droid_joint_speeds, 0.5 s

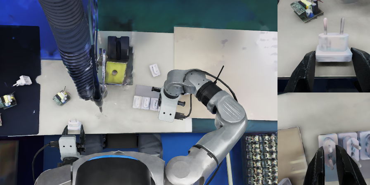R joints -64 -57 84 10 -9 -45 66, 183 -153 27, -35 7 -94, 23 97 -1, 13. L joints 54 28 -25 -24 -8 -17 21, 109 150 13, 87 0 -49, 1 -100 0, 43. Camera 142 -4 857, 10 -8 -99, -1 -100 8

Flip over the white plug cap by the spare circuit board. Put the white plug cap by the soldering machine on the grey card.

[0.00, 0.00, 0.00, 0.00, 0.00, 0.00, 0.00, 0.86, 0.00, 0.00, 0.00, -0.01, 0.00, 0.01, 0.00, 0.51]
